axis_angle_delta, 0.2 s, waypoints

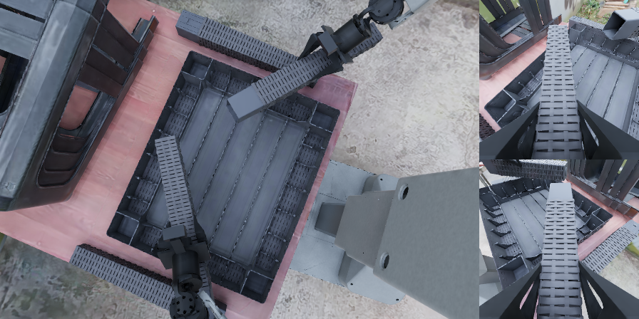R 343 -320 168, 53 60 -60, 77 -64 4, 57. L 508 136 172, 41 -66 -63, -86 -51 -2, 56. Camera 397 37 967, 4 -11 -99, -95 -32 -1

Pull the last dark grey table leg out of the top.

right position: 3.8 -3.8 -0.1; rotation: 0.08 -0.10 -0.99 16.7; gripper: 4.0
left position: 2.3 9.1 -0.2; rotation: -0.03 -0.10 0.99 17.8; gripper: 4.0
